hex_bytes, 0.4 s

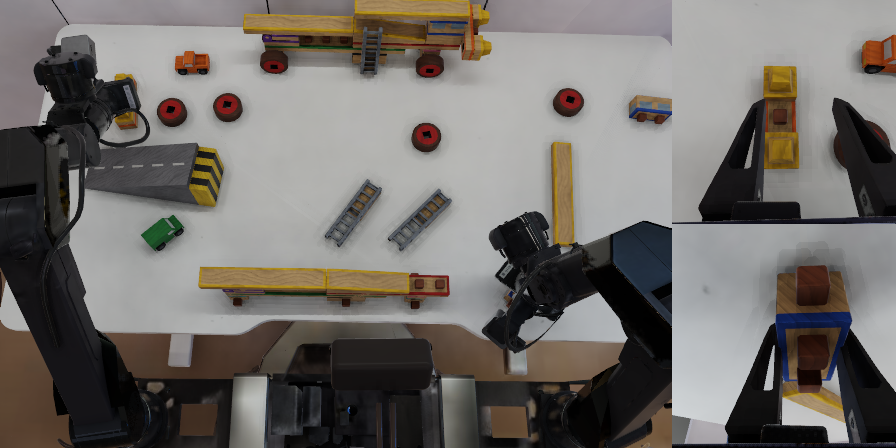R 314 934 207, 17 97 19, -76 0 65, 31. L -368 852 533, -7 62 78, 99 -6 14, 43. Camera 954, 0 95 32, 100 0 0

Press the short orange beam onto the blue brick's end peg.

800800800800800800FFF7CC7C989882483386D90A
